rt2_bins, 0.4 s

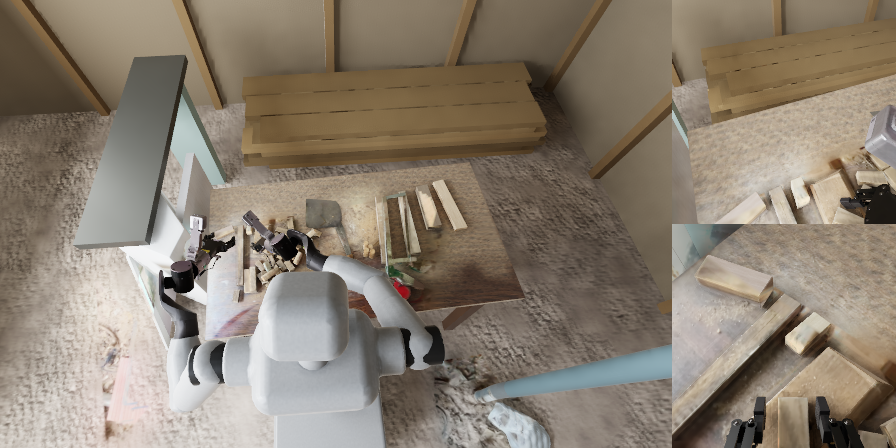R 511 225 41, 50 50 -71, 70 -71 -1, 40. L 466 327 168, 79 -23 -57, -28 -96 0, 71. Camera -127 -40 1279, 49 -3 -87, -8 -100 -1

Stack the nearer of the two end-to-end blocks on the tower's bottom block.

0 124 115 147 128 128 120 142 128 128 128 128 128 128 0
